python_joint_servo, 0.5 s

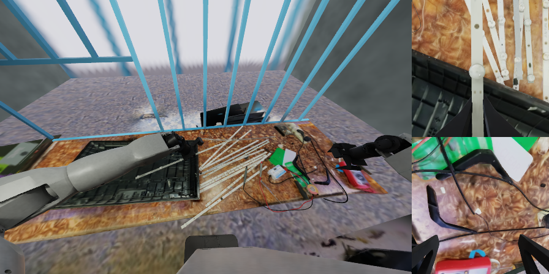R joints 31 -72 -27 94 12 1 71, 458 -644 165, 25 6 -97, 97 -8 25, 89. L joints 61 55 -82 -107 49 52 20, 538 120 110, 18 -38 -91, -91 -41 -1, 10. Torso joints -56. Base. Head 0 49. Camera 160 61 706, 66 -2 -75, -3 -100 1
right.servo_j([0.548, -1.249, -0.479, 1.645, 0.205, 0.017, 1.247])
right.gripper.move(0.089)
left.servo_j([1.057, 0.964, -1.438, -1.874, 0.860, 0.911, 0.354])
left.gripper.move(0.010)
torso.move(-0.056)
base.move(0.000, 0.000, 0.000)
head.move(0.000, 0.853)

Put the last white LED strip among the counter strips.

left.servo_j([1.174, 0.704, -1.576, -1.792, 1.206, 0.950, -0.003])
left.gripper.move(0.000)
